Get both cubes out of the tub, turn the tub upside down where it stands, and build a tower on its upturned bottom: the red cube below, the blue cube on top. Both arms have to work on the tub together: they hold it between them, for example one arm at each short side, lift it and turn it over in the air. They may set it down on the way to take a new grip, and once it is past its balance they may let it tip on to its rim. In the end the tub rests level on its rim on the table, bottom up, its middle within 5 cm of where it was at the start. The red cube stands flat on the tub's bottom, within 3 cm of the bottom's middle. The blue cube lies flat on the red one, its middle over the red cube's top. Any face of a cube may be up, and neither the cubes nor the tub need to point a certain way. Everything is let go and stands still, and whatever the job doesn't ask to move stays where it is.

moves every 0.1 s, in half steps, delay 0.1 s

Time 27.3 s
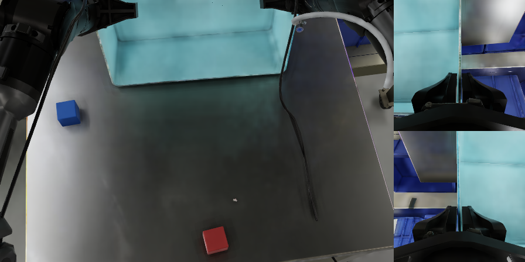C567 R539645368489577563401499484007 L459645362502575566400502500006

R501402484547500512494 L517398490551506497494
R501406466555492515494 L529400469559510493494
R498416452558486519494 L538410455561516490494
R499440446554482521494 L543436448556526485493
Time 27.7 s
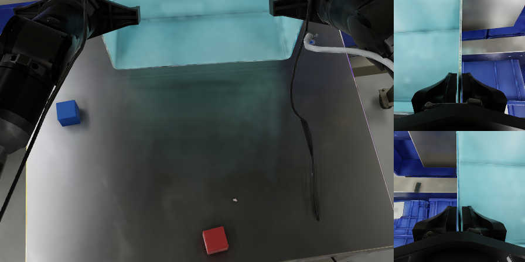C567 R541637363487564576402501482007 L461637358504561579400502504007

R499456446550478525493 L545452446552532481493
R500462458544480526492 L536458457546528480492
R505464472540484526490 L527454466542522478491
R505466484536490523489 L516450477540512478490
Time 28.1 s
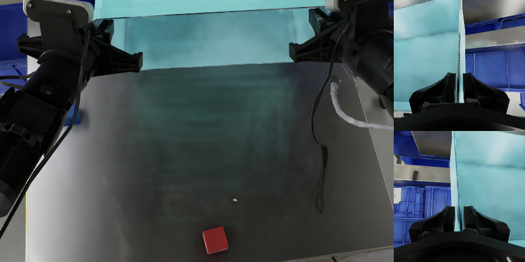C567 R544637352476547585404502472012 L465638349517546587402500519010

R509468489532496521487 L508450481538506479489
R515474491530502519487 L505448486538500481489
R510476499522504518486 L499448494534494483490
R516478501523510516490 L490448495533486487490
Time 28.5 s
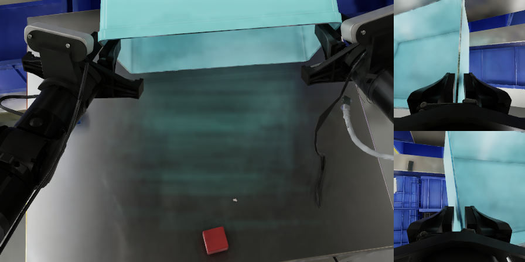C567 R546636348469536588406503466015 L467639344525537589404501526013

R520480500525516516490 L487448493535476487490
R529486495529520517490 L483454488539470492490
R533496489531524515490 L484464480541466492490
R536502483535526515490 L489476471543466494490
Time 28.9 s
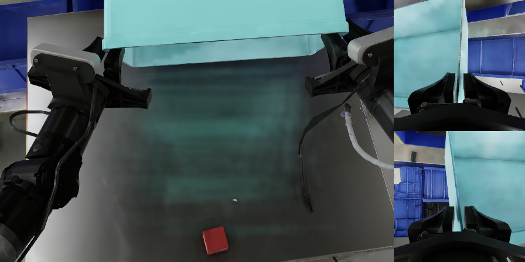C567 R547635345471524593405505469013 L469638341519524595402499520011

R528514480535524513490 L497496470541474494489
R522528480533520515489 L503512472537482493490
R513548487521516512490 L504538480527490494491
R507566493511510511491 L505558486516494495492
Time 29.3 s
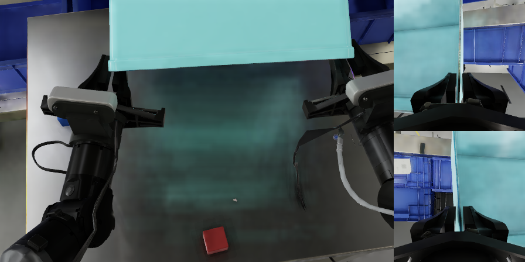C567 R550639340479508597403507478009 L470640336509507599400496509008

R504548498507506511491 L503540494510496497492
R502548502501504508492 L502538498506498501493
R498550504497502508492 L498540500504498502493
R496540504497500506493 L496528502
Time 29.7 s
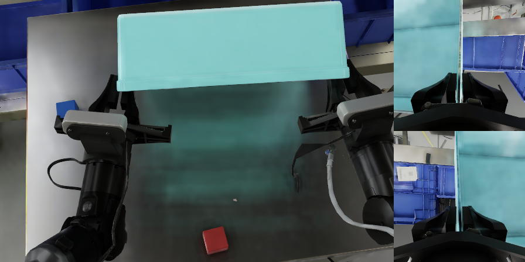C567 R551648339483507598402508482008 L471649334507507600400497507007

R496530502 L496520500504500504493
R496530502496500504526 L498520500500500504525
R498530502494500503526 L496522500500500504526
R499538492488500501518 L495532489491500505518
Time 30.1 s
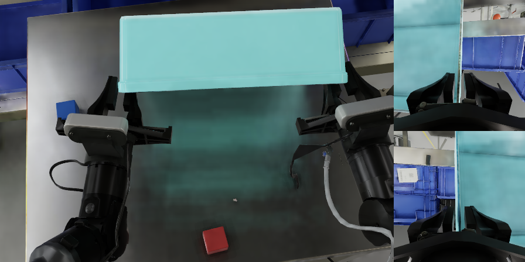C567 R551649339483506598402506483022 L471650334507505600400497507021

R502548482482500496500 L494538479487500505500
R503564462474498494500 L496548461480500504500
R507572450470496493500 L495550449478500502500
R505576444470496493500 L495552443476498502500
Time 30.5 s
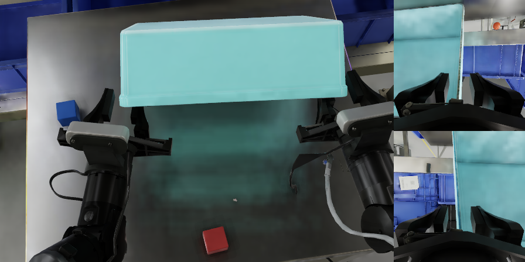C567 R551653335483513598402503482032 L471656330508514599400497508031

R503576442470494493500 L495556443476498504500
R503576444470494493500 L495560443476500504500
R503578444471492491500 L495564445476500504500
R501580448471492491500 L497566447474500504500
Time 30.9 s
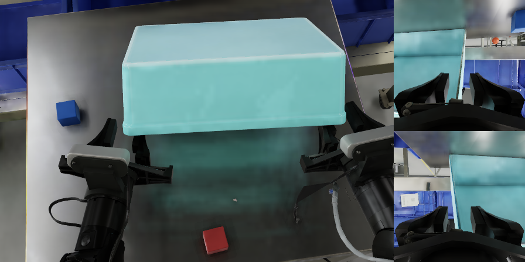C567 R552661325479526594402500479032 L472663320509527596400499509031

R501580450470492493500 L497566449474500504500
R500580452470492493500 L496568453472502503500
R500580454470492493500 L498570456472502503500
R500578458469492493500 L500572458472502503500
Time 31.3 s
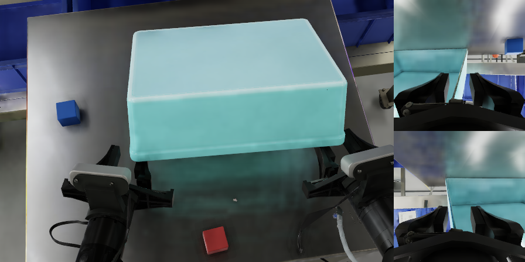C567 R552670317475538589403497475032 L472671312510540591401502510031

R500580460468492495500 L500570460472502503500
R501580464468494495500 L497568464472504503500
R503580466466496495500 L497568466472506503500
R505580468467498493500 L499566470472506501500
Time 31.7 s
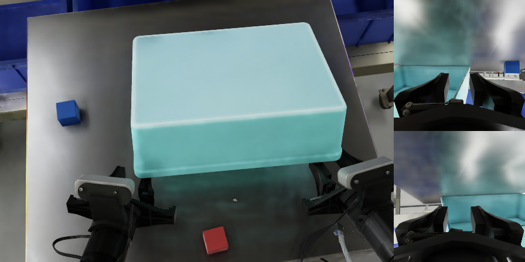C567 R551678311471549582405493471032 L474680306513553584401505512031

R505582468465498493500 L496566474472504499500
R507570467466498495500 L496552474474504494500
R509560463466498497500 L495538471477506490500
R509548463470496499500 L495528469477506488500
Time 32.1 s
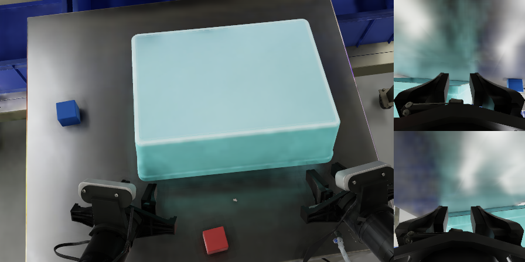C567 R551684307470559575405487472032 L475686302518563576402511515031

R509538463472498501500 L493522467477504486500
R509534463474500502500 L493524465477504488500
R509534463474498500500 L493526465477504490500
R509534467474500498500 L493528467478504494500
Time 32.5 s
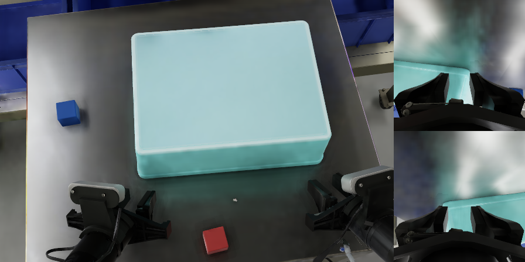C567 R551684303466564569406480472032 L475685298527566570404523515031

R509536469474500498500 L493530469478502496500
R507534472476500496500 L493530471480502496500
R508528475478500496500 L488526473480500496500
R508524477480500498500 L486522473480498494500
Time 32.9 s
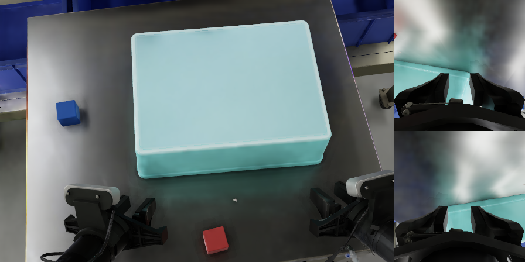C567 R551684299464567565407476473032 L475685295532569565406529516031

R508526481482500496500 L488524479484498499500
R505530484484500495500 L490528483486498501500
R505532486484500495500 L491530487488498503500
R505532488484500495500 L491530487490498503500
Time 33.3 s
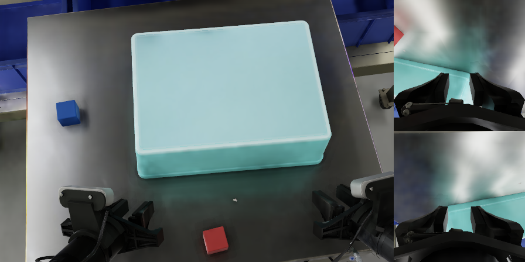C567 R552683298463568564407474473032 L475684294534570563407532515031

R505532488484500495500 L491530489490498503500
R505532488487500493500 L491530489490498503500
R505528490488500495500 L493526491492498503500
R503522492490502497500 L495522493494500503500
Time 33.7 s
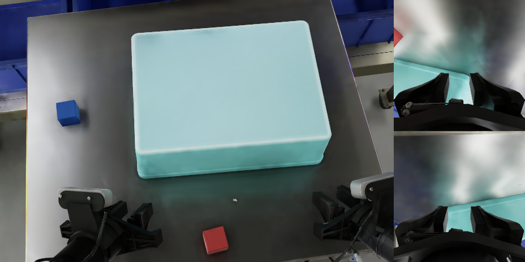C567 R552684298463569563407475473032 L474685293534571562406533514031

R503516494492502497500 L498514496
R502510496 L500508498
R500504498
R500502498
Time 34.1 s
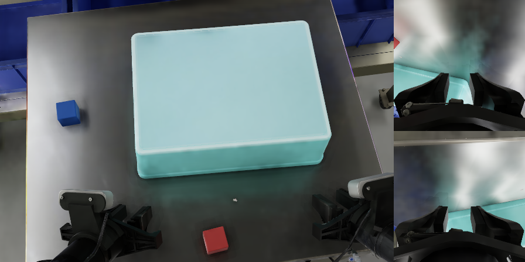C567 R552686297464571560407475475032 L474687292533573560406532513031

hold
hold
hold
hold
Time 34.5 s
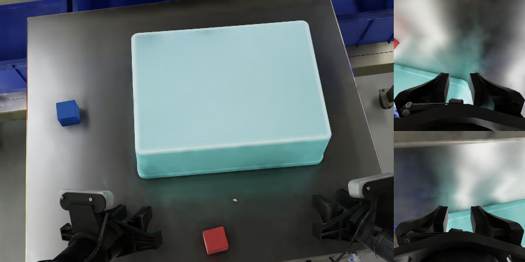C567 R552686297464572560407475475032 L474688292533573560406532513031

R486496495501488494533 L494494503500502500533
R475492490501476490533 L487490505500504502533
R461484486503466488519 L475482512502502504519
R451478483505458486500 L466474519502498504500
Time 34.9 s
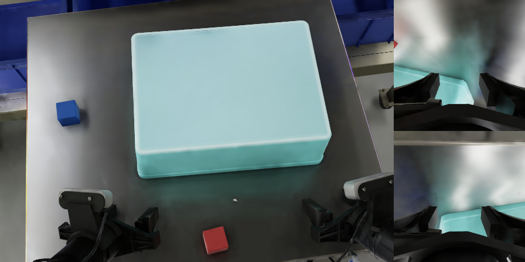C567 R550686296463573557408477469063 L472688292532574559406530514063

R449478483505454486500 L461468527504496504500
R447478483505452486500 L463464533506496505500
R446480481505452486500 L461464535505494507500
R446480479503454488500 L461466535503492506500
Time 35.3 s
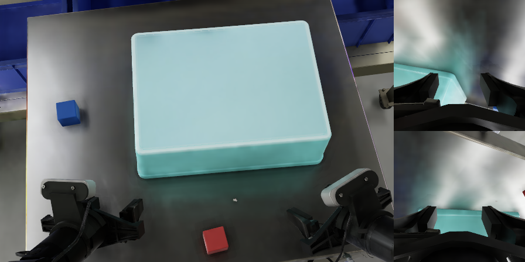C567 R543683294455575549417486446064 L465685296528576559404527511064

R448482477503456490500 L460468537503490506500
R448482475501454490500 L460468539503488506500
R448484473501454492500 L460470542501488508500
R448484473501454492500 L460474546501488508500
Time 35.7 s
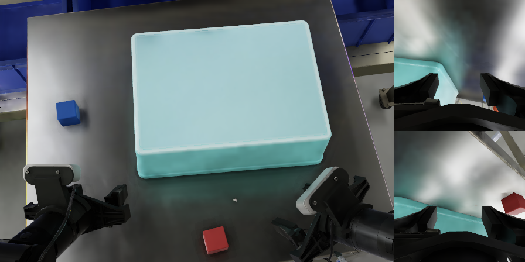C567 R535681291450578538433493426064 L459682301522577560403522506064

R448486471501454494500 L459478548499488508500
R449488469499454494500 L461480551499486508500
R449488467498454496500 L465480553499486508500
R449488465498454496500 L467480557499486508500
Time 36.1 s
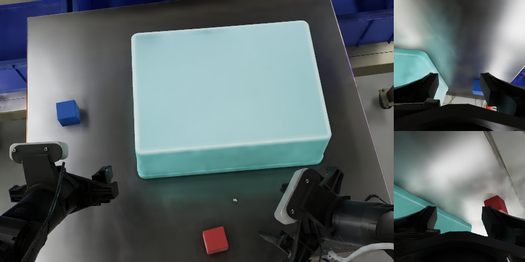C567 R528679289447581526453498412064 L452680308513579560401517500064

R449488465498452498500 L468480559499486508500
R449486463496452498500 L470480560501486510500
R451486461496452500500 L472482560501486510500
R452486459496452500500 L472482562503484508500
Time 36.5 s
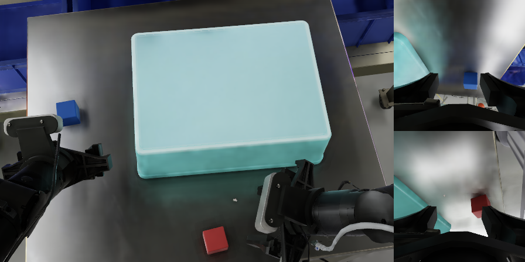C567 R520679287446583514477502403064 L447680316504581558401510493064

R452486457496452502500 L472480562503486508500
R456486458496454502500 L475480558503486508500
R467486461494466503500 L480478540503490508500
R471484461492470503500 L481478534503492506500
